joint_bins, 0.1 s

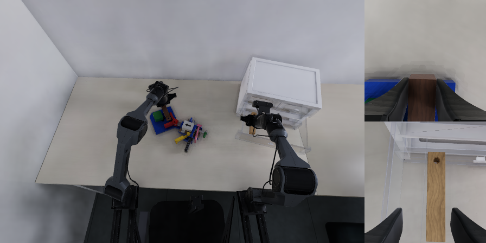R joints -10 85 -53 -2 37 10, 345 -320 158, 44 -6 -90, -19 -98 -3, 48. L joints -23 136 -112 10 60 -47, 500 158 60, 23 8 -97, 40 -92 2, 26. Camera -93 13 992, 46 2 -89, 3 -100 -1

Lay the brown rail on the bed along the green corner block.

127 129 129 128 129 126 129 128 128 130 128 126 128 35
